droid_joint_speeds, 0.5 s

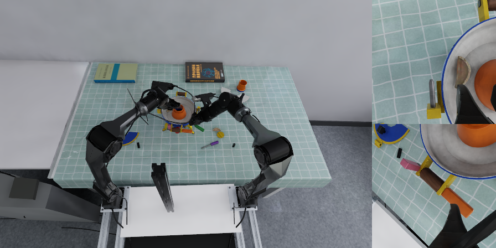R joints 22 92 -71 33 59 -20, 294 -68 194, 10 53 -84, 51 -76 -41, 50. L joints -39 104 -89 16 54 -33, 397 68 179, 46 -8 -88, -19 -98 -1, 27. Camera -194 -8 968, 52 -2 -85, -1 -100 2

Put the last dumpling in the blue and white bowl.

[-0.13, 0.23, -0.20, -0.48, 0.18, -0.42, 0.49, 0.00, 0.00, 0.00, 0.00, 0.00, 0.00, 0.74]
